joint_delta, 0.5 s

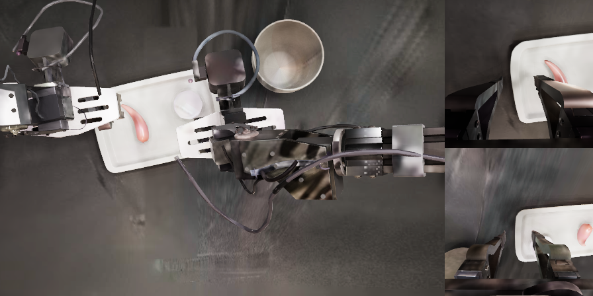R joints 1 25 6 -18 53 91, 45 -3 35, 23 14 -96, -19 98 10, 41. L joints 10 -6 49 1 40 -90, 56 202 32, 2 -10 -99, 13 -99 10, 38. Camera -2 0 719, 2 0 -100, 0 -100 0

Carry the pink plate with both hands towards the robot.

R495505502492488508498 L504518515500463500501
